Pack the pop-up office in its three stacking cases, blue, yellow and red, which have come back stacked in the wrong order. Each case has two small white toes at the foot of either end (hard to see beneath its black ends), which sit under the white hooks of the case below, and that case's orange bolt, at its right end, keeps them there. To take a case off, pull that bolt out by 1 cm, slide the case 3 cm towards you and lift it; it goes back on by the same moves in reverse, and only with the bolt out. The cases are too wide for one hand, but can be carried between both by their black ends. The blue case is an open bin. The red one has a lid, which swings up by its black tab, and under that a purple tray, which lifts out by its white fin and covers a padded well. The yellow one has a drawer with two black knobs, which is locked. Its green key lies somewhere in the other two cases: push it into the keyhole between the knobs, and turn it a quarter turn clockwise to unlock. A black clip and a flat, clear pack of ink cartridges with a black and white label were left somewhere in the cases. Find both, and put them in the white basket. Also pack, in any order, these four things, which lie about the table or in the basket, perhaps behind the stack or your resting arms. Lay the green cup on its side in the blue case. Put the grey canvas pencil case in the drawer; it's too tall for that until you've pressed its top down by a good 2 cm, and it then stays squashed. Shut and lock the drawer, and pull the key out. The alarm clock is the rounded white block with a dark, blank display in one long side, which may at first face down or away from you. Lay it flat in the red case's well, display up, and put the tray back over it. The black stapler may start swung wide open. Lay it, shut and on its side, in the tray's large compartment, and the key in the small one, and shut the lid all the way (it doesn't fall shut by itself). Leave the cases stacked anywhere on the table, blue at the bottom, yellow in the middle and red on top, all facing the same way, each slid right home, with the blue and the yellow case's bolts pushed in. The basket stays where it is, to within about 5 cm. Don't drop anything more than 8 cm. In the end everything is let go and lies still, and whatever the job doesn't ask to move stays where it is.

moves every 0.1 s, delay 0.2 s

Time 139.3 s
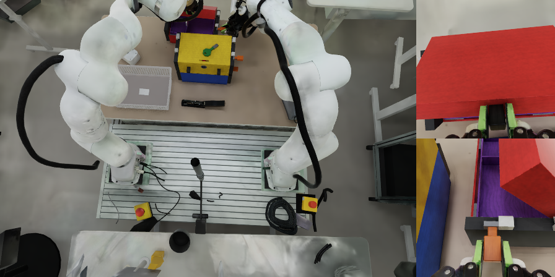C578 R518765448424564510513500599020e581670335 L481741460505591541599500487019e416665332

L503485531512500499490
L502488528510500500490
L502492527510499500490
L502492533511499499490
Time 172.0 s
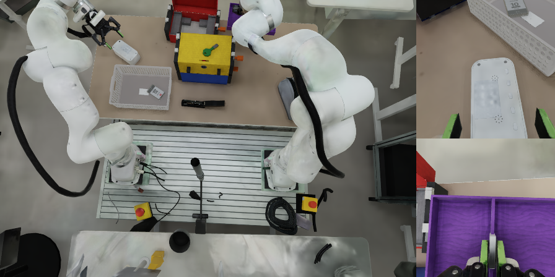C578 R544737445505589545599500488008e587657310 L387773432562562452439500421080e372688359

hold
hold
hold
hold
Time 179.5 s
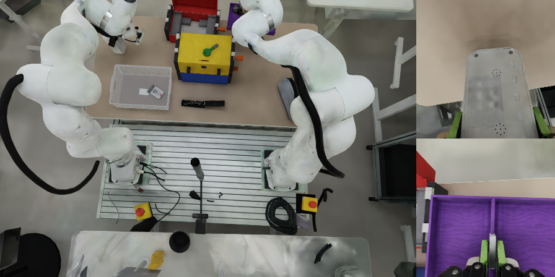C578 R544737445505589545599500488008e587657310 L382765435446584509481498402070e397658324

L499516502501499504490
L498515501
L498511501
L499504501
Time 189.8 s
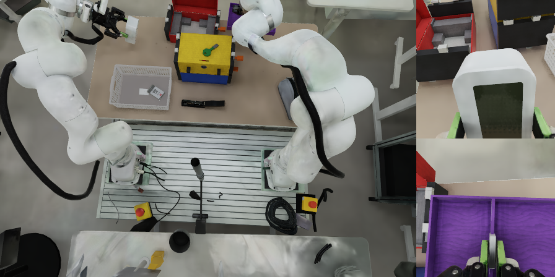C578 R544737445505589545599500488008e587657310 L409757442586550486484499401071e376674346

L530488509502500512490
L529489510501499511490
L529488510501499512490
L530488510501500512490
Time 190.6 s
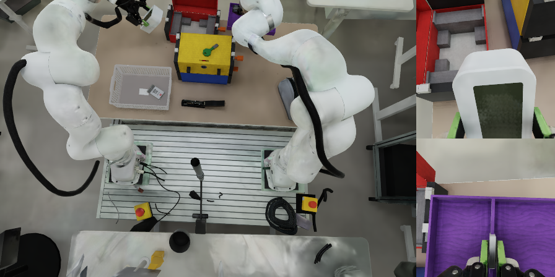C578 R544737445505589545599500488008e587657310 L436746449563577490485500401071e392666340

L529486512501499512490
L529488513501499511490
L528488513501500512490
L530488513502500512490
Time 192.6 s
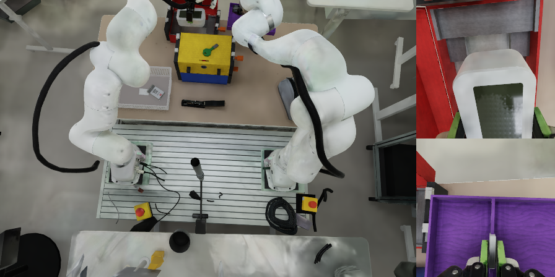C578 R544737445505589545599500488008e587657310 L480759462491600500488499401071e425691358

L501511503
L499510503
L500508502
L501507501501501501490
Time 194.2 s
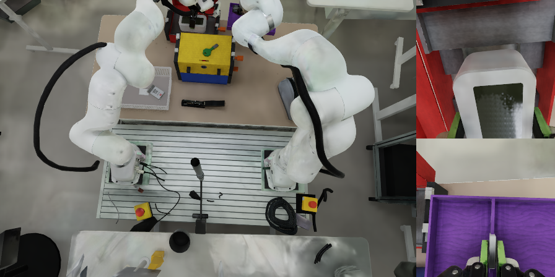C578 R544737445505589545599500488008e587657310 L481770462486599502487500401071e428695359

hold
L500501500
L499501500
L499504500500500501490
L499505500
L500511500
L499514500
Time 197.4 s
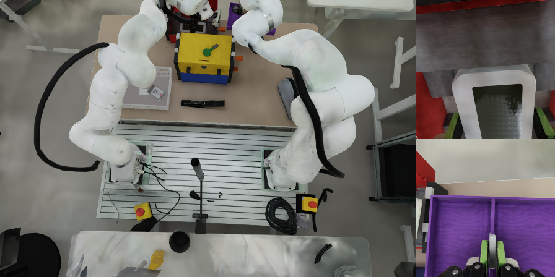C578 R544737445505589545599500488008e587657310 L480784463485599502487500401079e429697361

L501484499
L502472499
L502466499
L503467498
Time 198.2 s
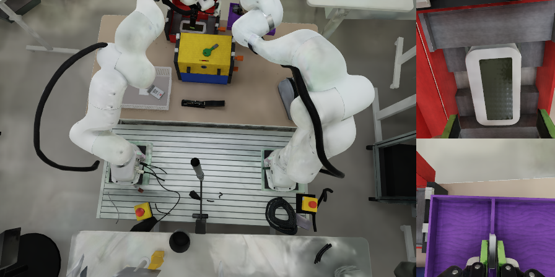C578 R544737445505589545599500488008e587657310 L481766462486599503489501401082e428693358

R488501502 L480485484503492492495
R486501502 L478488483503492491500
R478501503 L478487483503493492500
R470501504 L483490484502493492500
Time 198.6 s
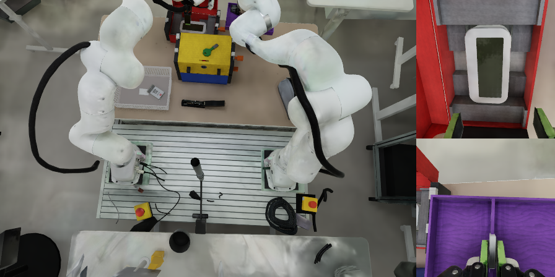C578 R540737446506589545599500488008e583658311 L472755458495600505499505400077e420680350

R463502506 L479488483503492491500
R464503507 L476486483503492491492
R467500507 L479488483503492492492
R465500505 L481490484503492492493
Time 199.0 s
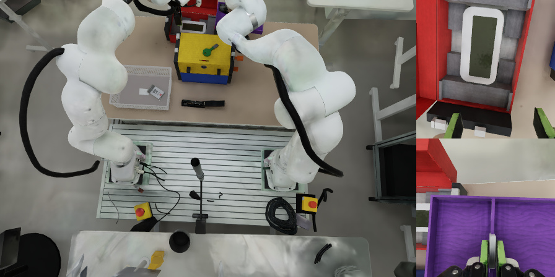C578 R527738449506589545599500488008e574662313 L464750453506599509512508401076e411668339

R476500504 L486492489502495495500
R476501505 L486491488503496494495
R473500505 L485490488503494493495
R463501505 L476487484503492491500
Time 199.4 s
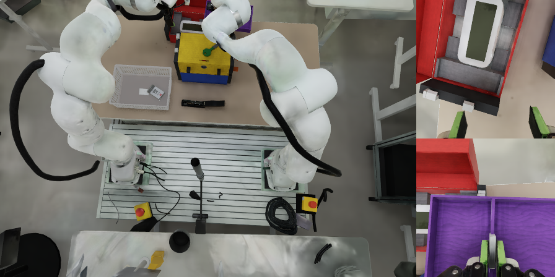C578 R516738451506589545599500488008e565667317 L457746448514598513521510403069e405661328

R474502504 L484491487502495494500
R477500506 L488492489502495494500
R473498505 L486491488503494493500
R462501505 L478486483504492492500
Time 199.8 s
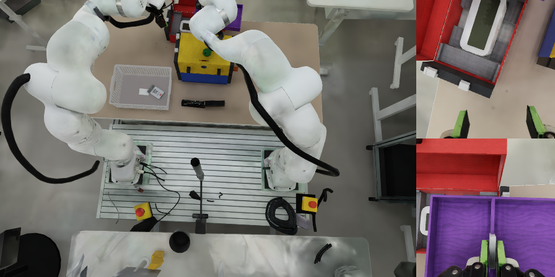C578 R505739453506589545599500488008e559672320 L450742444521596518531511405064e402657319

R474503505 L486490486502495495500
R477501506 L491494487502496494494
R473499506 L490492486503494492494
R461501506 L483488478504492491495
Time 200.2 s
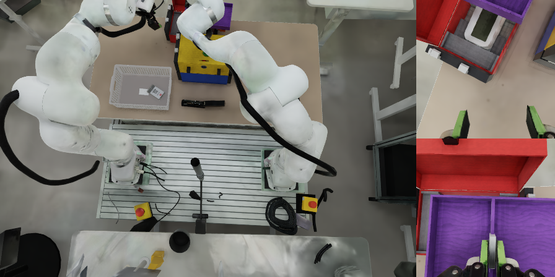C578 R493740455506589545599500488008e551680325 L443738439528593524541511409063e398654306

R475503505 L490492482502495495500
R483509508 L494494483502495494500
R482516509 L492493479503492492500
R477520509 L489490473504492491500
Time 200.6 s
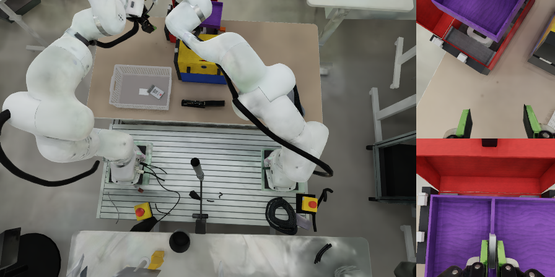C578 R482741457506589545599499488008e547689331 L438734432534589529550509414058e396654296

R482526511 L493490470504493492500
R491524510 L496493475503493492500
R494525509 L497494475503493493500
R493520507 L498495480503495495500
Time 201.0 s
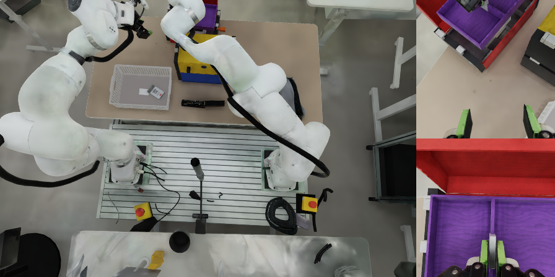C578 R475752461506589544599499488008e544700337 L434730422541583538562506422058e393655281

R495513503 L499496485502496495500e490507477
R498509501 L499497486502496495500e490507480
R500510501 L498495485502496496500
R499510501 L499496487502497497500
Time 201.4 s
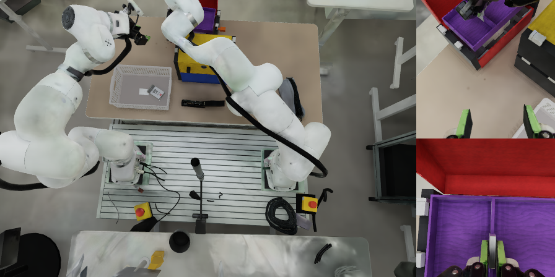C578 R474759463506589544599499488008e543705340 L432728415544579544567504426058e391658271

R499507501 L500498491501498497500
R499505500 L500499493501498497500
R499505500 L499498492501498498500
R499505500 L499497492501498498500
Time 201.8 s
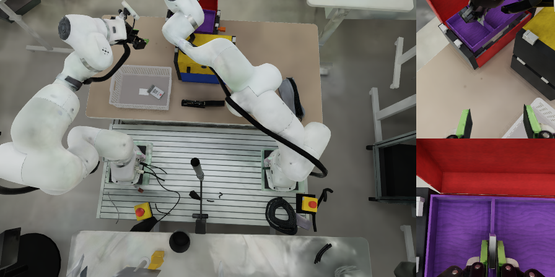C578 R474763464506589544599499488008e543706340 L432727410545576547570502429058e389660264

R499505500 L500497492500498498500
R499503501 L500498495
L500499498
hold
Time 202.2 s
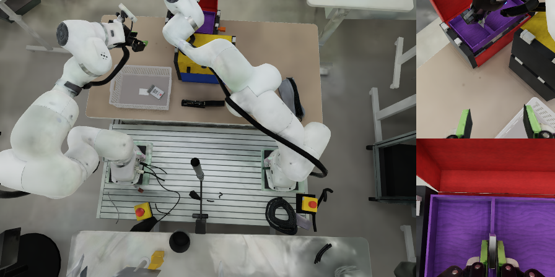C578 R474765464506589544599499488008e543706340 L431727408545575548572501431058e388662261

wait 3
R500500500
R500501500
R500505500
R500508499
R500509499
R500508500
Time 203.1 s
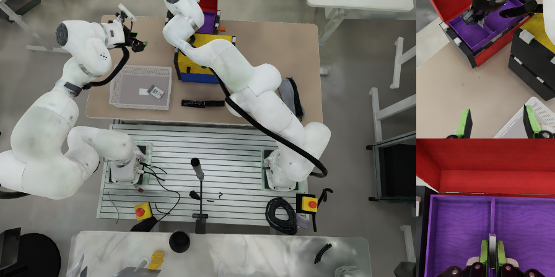C578 R473767464505589544599500488008e542707340 L431726408545575548572501431058e388662260

R500505500
R500506500
R500507500
R500507500
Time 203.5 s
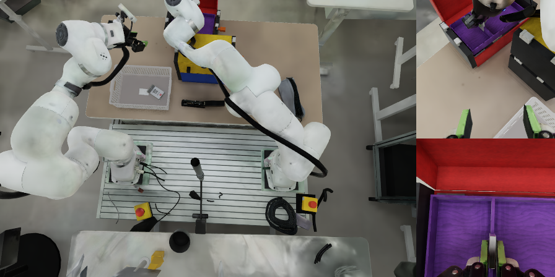C578 R473769464505589545599500488008e542707340 L431726408545575548572501431058e388662260

R500504500
hold
hold
hold
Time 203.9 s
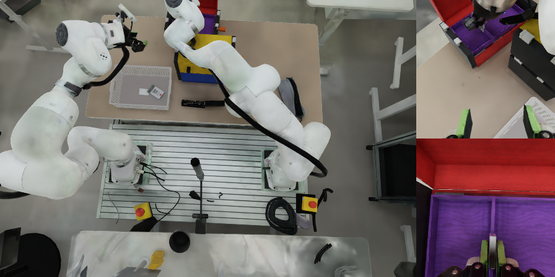C578 R473771464505589545599500488008e542707340 L431726408545575548572501431058e388662260

R500501499500500500523
R500500499500500500523
R500500499500500500522
R500499500500500500512
R501492498
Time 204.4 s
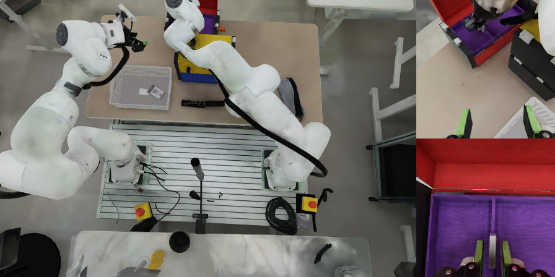C578 R473771464505589545599500488028e542707339 L431726408545575548572501431058e388662260

R500485496
R502472492
R505467489
R506470489
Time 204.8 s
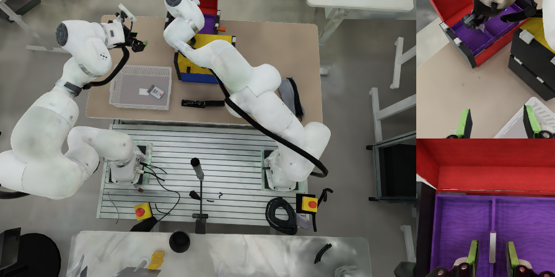C578 R473767463505589545599500488031e542704338 L431726408545575548572501431058e388662260

R514477486497499499500
R522483484496498499500
R528482482496498499500
R516488487
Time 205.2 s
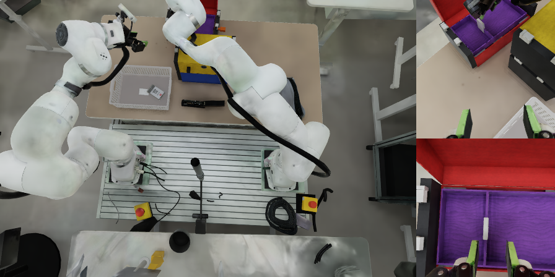C578 R478754457505591542599499489031e545694333 L431726408545575548572501431058e388662260

R515491487498499500506 L504500499
R520492487498498500506 L508499499
R530484482497498500506 L511499499
R520486485 L507499499
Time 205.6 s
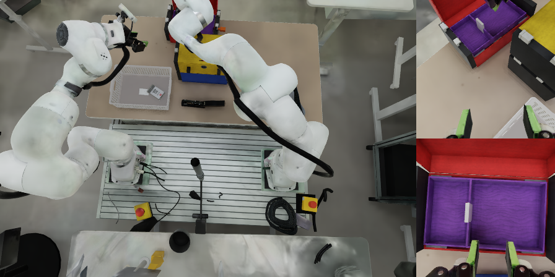C578 R484750452505592539600499491034e549684328 L432726407545575548572501431058e389662260

R517491486498498499500 L514499498501501499500
R521491486497498499500 L522499497
R529483481496498500500 L530499497501502500500
R522485485497499500500 L518500498
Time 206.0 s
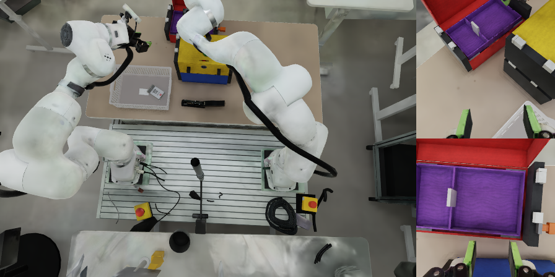C578 R494745444504594535600498493037e557674322 L439726406547574548571501429058e389662260

R518491486498499499506 L520498499500501500500
R520492486498498499506 L525497497500502499500
R528483481496498500505 L535497496500502499500
R522485486497498500500 L521499499
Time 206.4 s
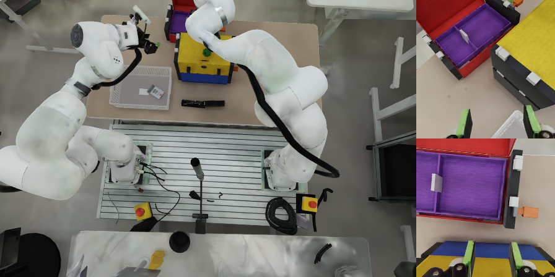C578 R502740438504595532600498495041e564668318 L446725405547575547569501428058e389662261

R519489487498498499500 L521499498500501500500
R520492486498498499500 L525498497500502500500
R529484481496499500500 L534497496500503500500
R522485487497499500500 L522498499
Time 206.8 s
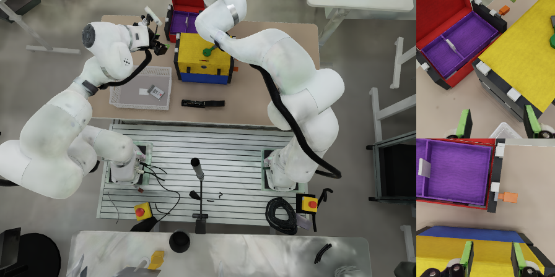C578 R511735431503596527600497498043e574662313 L459725403549574545567501426058e390660264

R518489487498498499507 L521498499
R519491485497498499507 L525497497500501500500
R529484480496498500500 L534497496500502500500
R522485487 L522498499
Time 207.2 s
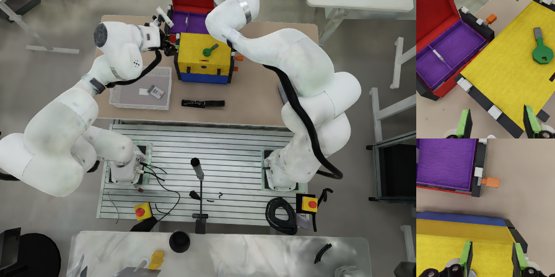C578 R520730424503597523600497501051e583658309 L469724401550575544565501424058e391659267

R519492488498499499500 L521498499500501500500
R521494485497498499500 L527498496500502500500
R529488480496498500500 L536497496500503500500
R521489487 L520498499
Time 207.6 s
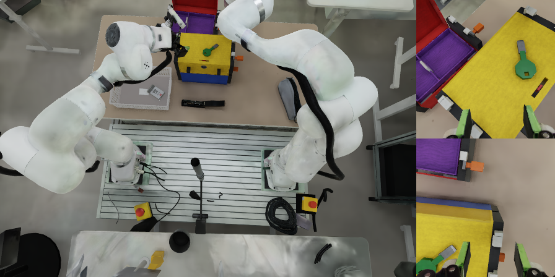C578 R528725419503598519600497503050e591656305 L478723400551575542563501422058e393658269

R519498488498499499500 L518499500
R520504485497498498500 L523500498501501500500
R530500480496498500500 L533500497e504496517
R532501480497498501500 L522509502500501500500
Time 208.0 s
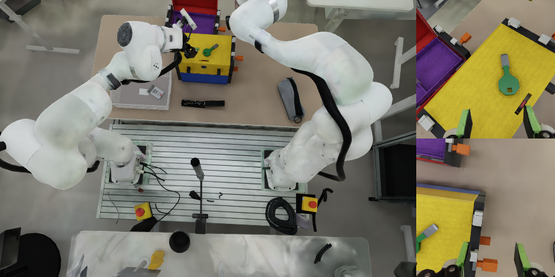C578 R538724411503599514600496505050e601655301 L490723398553575541560501420058e396657274

R529508481497498499500 L512516504
R527514481496498499500 L508520506
R516506489 L506511503
R518506489498499500500 L503503500
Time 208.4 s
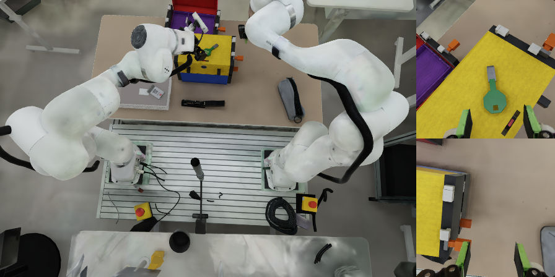C578 R549725403502600509600497508050e610655296 L497728398553575540560501420058e398655280

R521511486498498499500 L499497499
R529517481497498499500 L499498499
R521509488
R518509488498498500500
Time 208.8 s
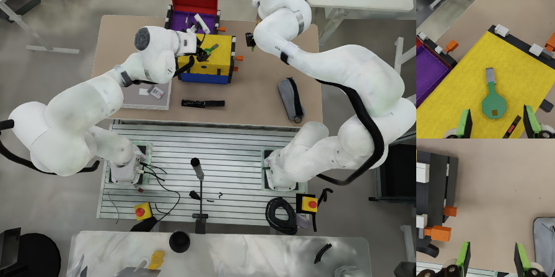C578 R559731396502600504599497510050e617656292 L498730399553575540560501420058e398655282

R520512486497498500500
R529516482496498500500
R521508488
R519509488498499500500
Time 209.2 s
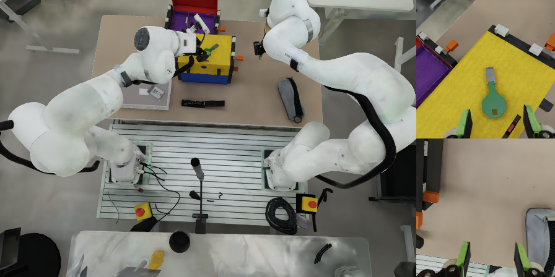C578 R567736389502600500599498513050e624657287 L498729399553575540560501420058e398655282

R521512486497498499500
R530516481496498499500
R520509488
R518508488498499500500
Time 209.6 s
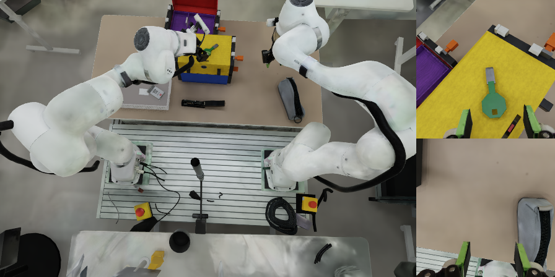C578 R575740384503600496599498515050e628659282 L498729399553575540560501420058e398655282

R522511486497498500500
R530516482497498500500
R521509488
R518509488498499499500
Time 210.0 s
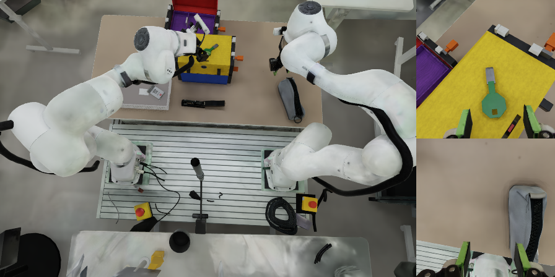C578 R583745377503600492599499517050e633662277 L498729399553575540560501420058e398655282

R522511486496498499500
R528515483496498500500
R521510488
R516507490499499500500
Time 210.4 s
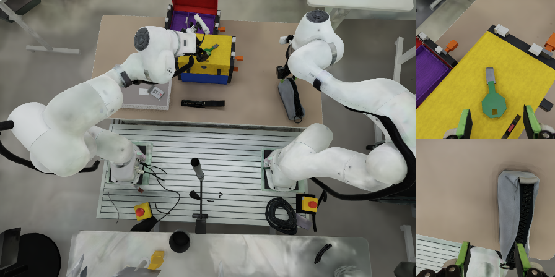C578 R593751370503599487598499520050e637665271 L498729399553575540560501420058e398655282

R514506492498499499500
R514507492
R512505493499499500500
R510504494
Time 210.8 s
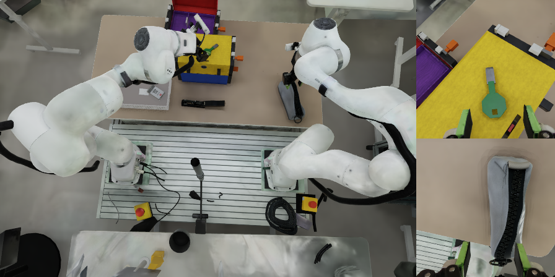C578 R599754366504599485598500521050e639667267 L498729399553575540560501420058e398655282

R509503496
R507502497499500500500
R507502497
R507502497
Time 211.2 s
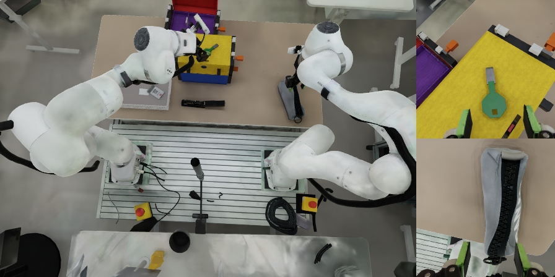C578 R602756363504599484598500522050e640669264 L498729399553575540560501420058e398655282

R507502497499500500500
R505501497
R503500500
R502499501
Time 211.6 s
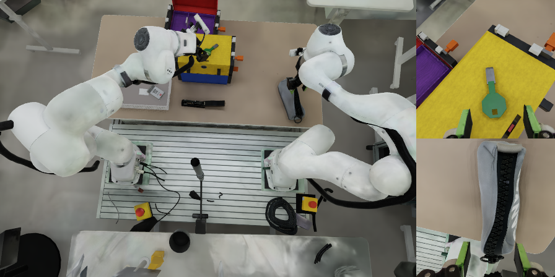C578 R604757361504598483598500522050e640669263 L498729399553575540560501420058e398655282

R502499501
R502499501
R501499501
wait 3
L501503502500498499500
L503505504500496499500
L506513506500496500500
L507517508500496500500
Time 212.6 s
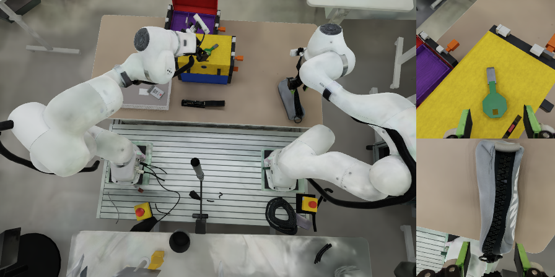C578 R604757362504598483598500522050e640669263 L498730399553574541562500421058e399655283

L506520509
L506519507
L505512504
L503505502
